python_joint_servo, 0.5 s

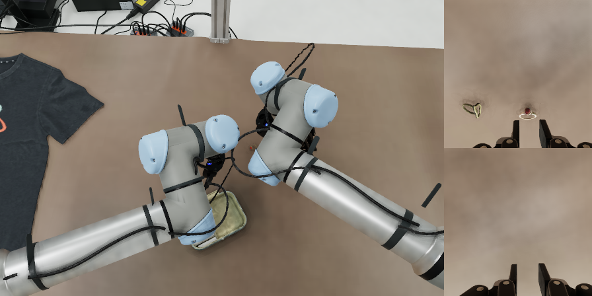R joints 43 -37 64 -116 106 -25, 555 -295 54, -20 -55 -81, 94 -35 0, 25. L joints -31 -150 -63 -75 -87 44, 531 115 37, 16 48 -86, -95 32 0, 24. Camera 211 -28 844, 40 -1 -92, 3 -100 3
right.servo_j([0.754, -0.649, 1.119, -2.016, 1.854, -0.428])
right.gripper.move(0.025)
left.servo_j([-0.539, -2.624, -1.100, -1.313, -1.526, 0.760])
left.gripper.move(0.024)

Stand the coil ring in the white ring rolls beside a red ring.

right.servo_j([0.754, -0.649, 1.119, -2.016, 1.854, -0.427])
right.gripper.move(0.026)
left.servo_j([-0.539, -2.648, -1.035, -1.337, -1.544, 0.717])
left.gripper.move(0.012)
